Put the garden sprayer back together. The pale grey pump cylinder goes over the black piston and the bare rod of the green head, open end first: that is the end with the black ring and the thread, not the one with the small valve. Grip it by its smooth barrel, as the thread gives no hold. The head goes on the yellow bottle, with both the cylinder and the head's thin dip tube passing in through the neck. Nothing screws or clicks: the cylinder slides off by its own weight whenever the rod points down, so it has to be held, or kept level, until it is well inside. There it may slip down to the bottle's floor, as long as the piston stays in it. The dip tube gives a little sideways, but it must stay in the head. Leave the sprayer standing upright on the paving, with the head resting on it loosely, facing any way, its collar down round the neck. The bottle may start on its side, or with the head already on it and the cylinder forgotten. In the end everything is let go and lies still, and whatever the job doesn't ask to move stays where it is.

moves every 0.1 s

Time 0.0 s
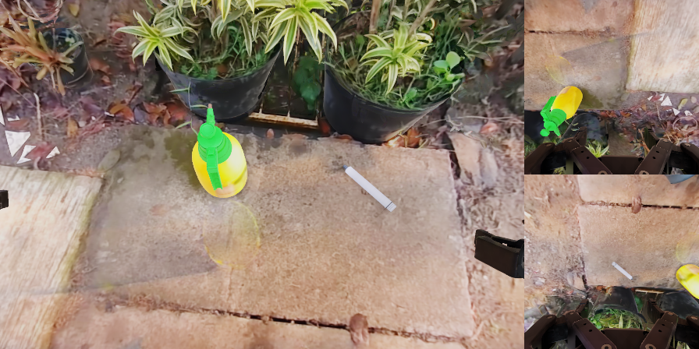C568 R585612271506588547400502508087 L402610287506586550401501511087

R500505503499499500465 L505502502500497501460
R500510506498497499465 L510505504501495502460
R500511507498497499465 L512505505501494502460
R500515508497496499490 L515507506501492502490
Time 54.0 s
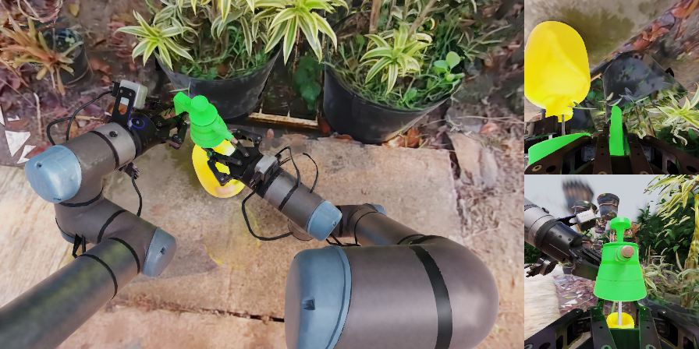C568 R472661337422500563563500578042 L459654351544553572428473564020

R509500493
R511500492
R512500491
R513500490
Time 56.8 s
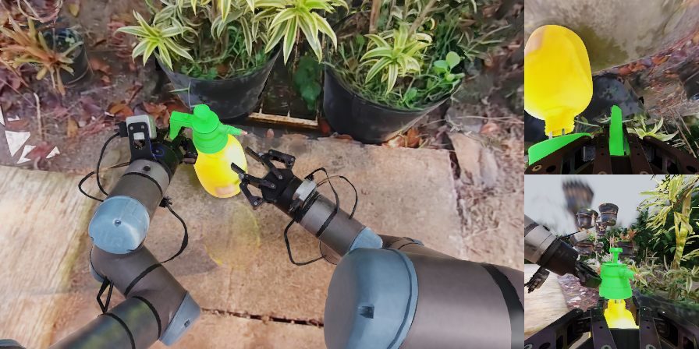C568 R489658323422500563563500578042 L454660342507553585407473525020

R506498495 L498512496500495501490
R506498495 L498511497500496501490
R506498496 L499511497500497501490
R506498496 L499510498
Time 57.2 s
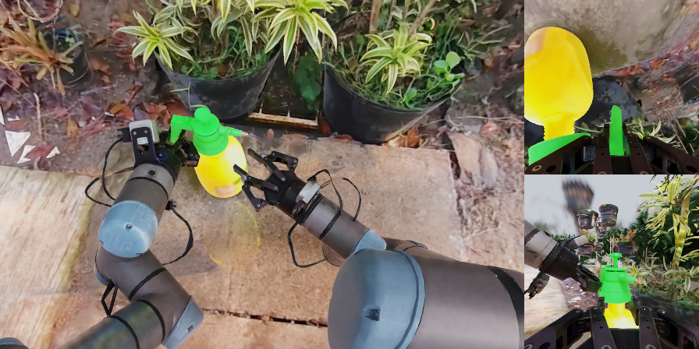C568 R491658322422500563563500578042 L454663341503553585406472521020

R505498496 L499510498
R505498496 L499510499
R504498497 L500509499
R504498497 L500508499
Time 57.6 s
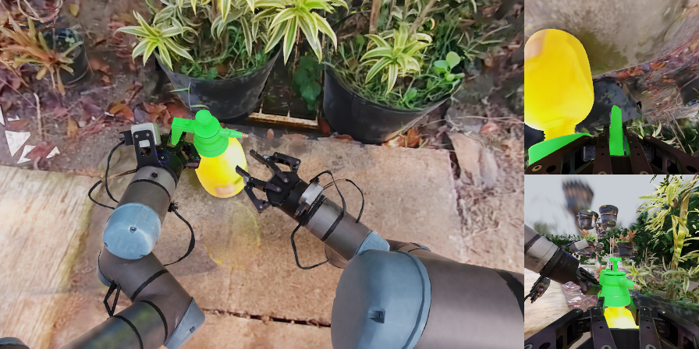C568 R492657321422500563563500578042 L453665341503553585406472520020

R504498497 L500508500
R503498497 L500507500
R503498498 L499507500
R503499498 L499506500
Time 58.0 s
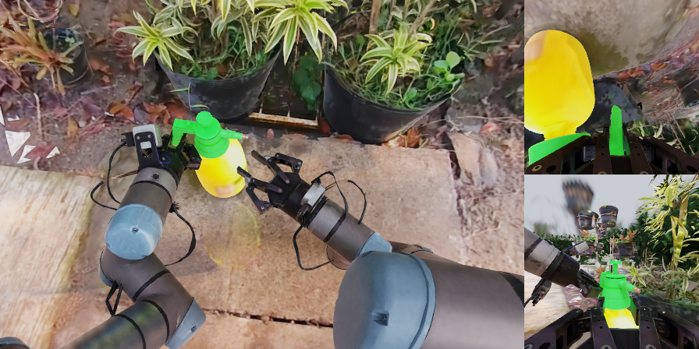C568 R493657320422500563563500578042 L454666341503553585406472520020

R502499498 L499506499
R502499498 L499505499
R502499498 L499506499
R502499498 L499506500
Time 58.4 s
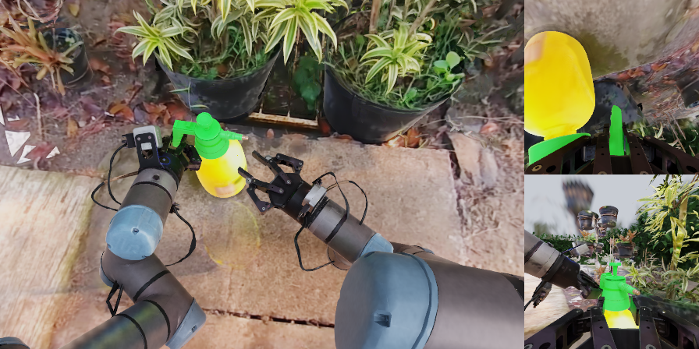C568 R493657320422500563563500578042 L454667341503553585406472520020

R503499498 L499506500
R503499498 L500506500
R503499498 L499506500
R503499498 L499506500
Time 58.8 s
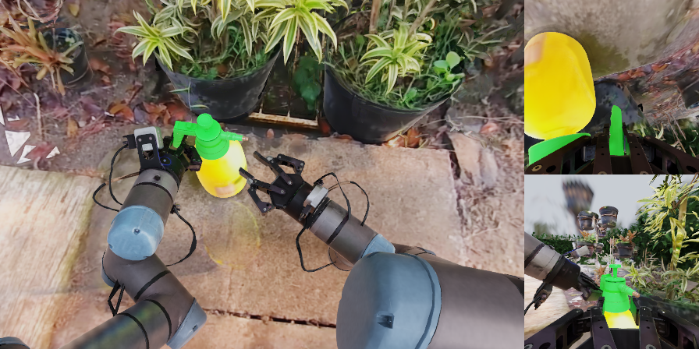C568 R494656319422500563563500578042 L454668341503553585406472520020

R502499498 L499505499
R502499499 L499504499
L499503499
L499503500
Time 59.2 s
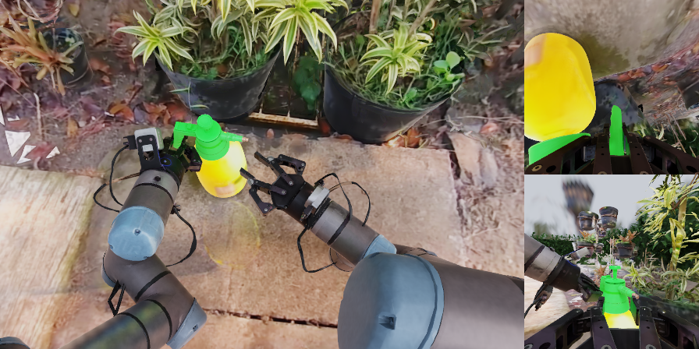C568 R494656319422500563563500578042 L454669341503553585406472520020

L500502500
hold
hold
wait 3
L500500500500500500514
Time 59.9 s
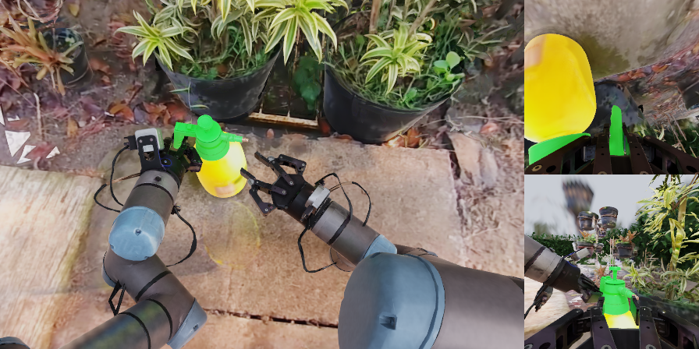C568 R494656319422500563563500578042 L453669341502553585406472520020

L500500500500500500512
L500500500500500500512
L500500500500500500512
L500500500500500500508
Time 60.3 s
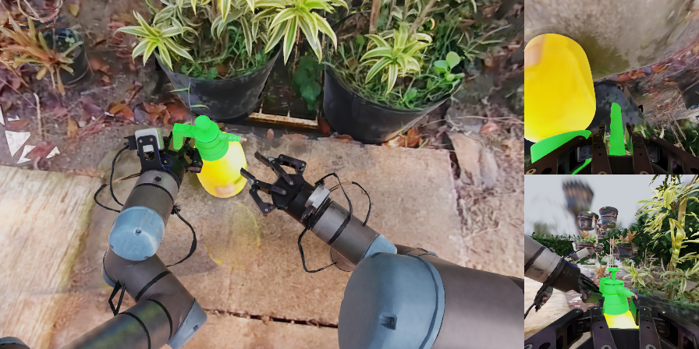C568 R494656319422500563563500578042 L453669341502553585406472520032

hold
hold
hold
hold
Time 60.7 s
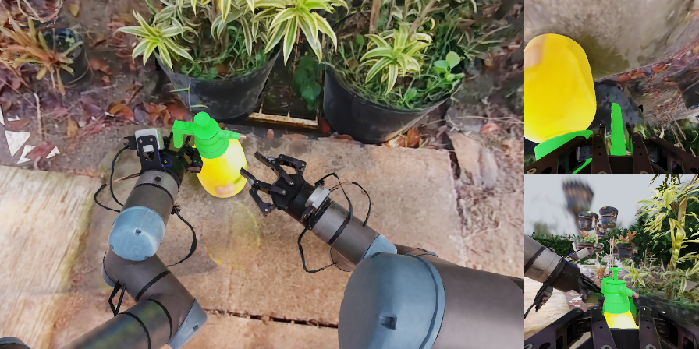C568 R494656319422500563563500578042 L453669341502553585406472520032

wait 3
L500496495
L500492490
L500484481
L500476473
L500470469
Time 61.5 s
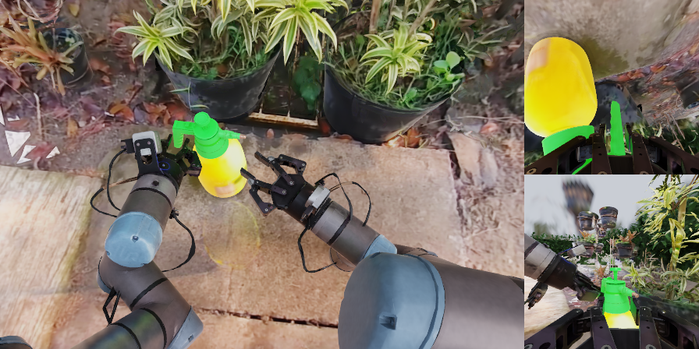C568 R494656319422500563563500578042 L453667338502553585406472520032

L500465467
L500462467
L500460468
L499458469
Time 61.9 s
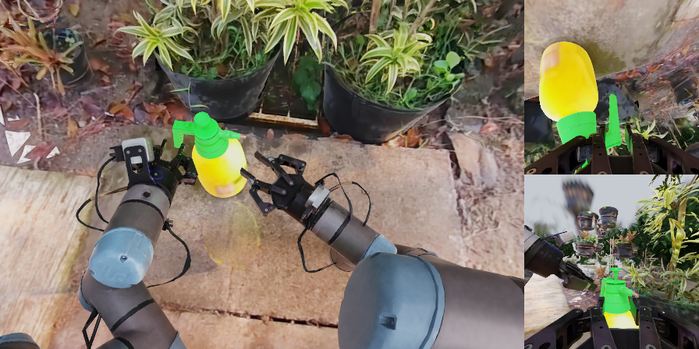C568 R494656319422500563563500578042 L453657329502553585406472520032

L499457470
L499467477
L499477484
L500487491
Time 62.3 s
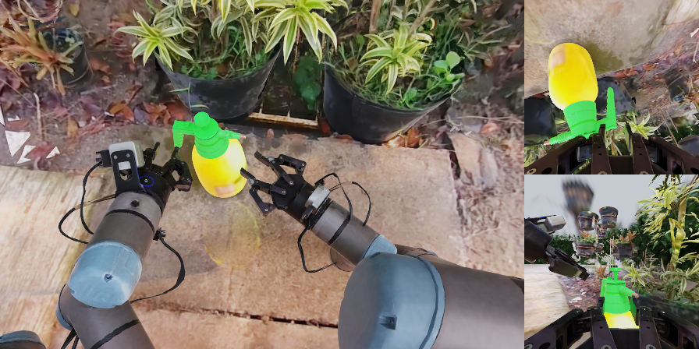C568 R494656319422500563563500578042 L453649324502553585406472520032

L500494496
L500497498
hold
hold
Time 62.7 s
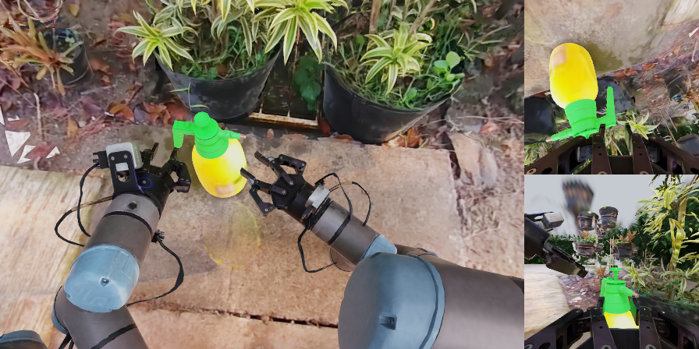C568 R494656319422500563563500578042 L453648323502553585406472520032

hold
hold
hold
hold
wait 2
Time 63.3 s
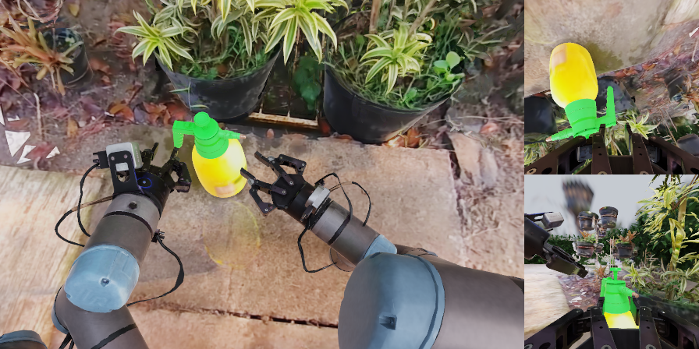C568 R494656319422500563563500578042 L453648323502553585406472520032

hold
hold
hold
hold
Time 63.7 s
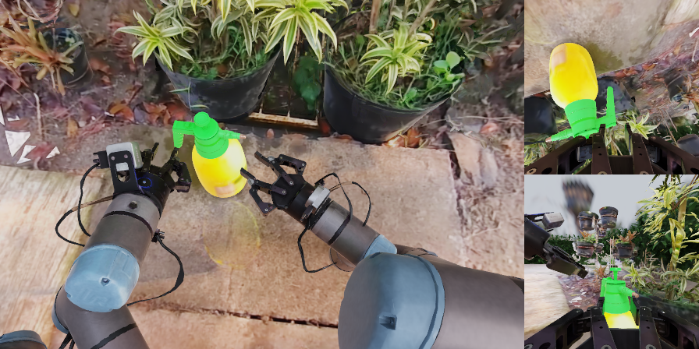C568 R494656319422500563563500578042 L453648323502553585406472520032

hold
hold
hold
hold
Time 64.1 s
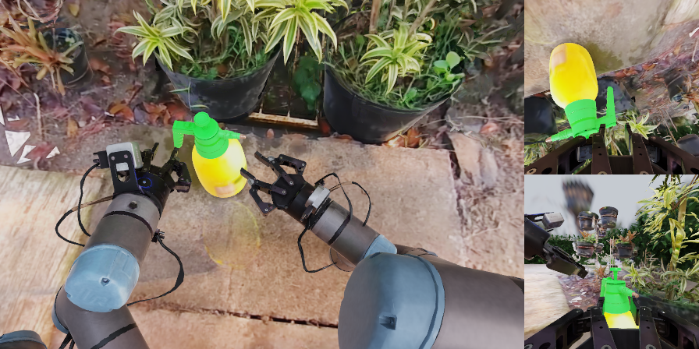C568 R494656319422500563563500578042 L453648323502553585406472520032

done
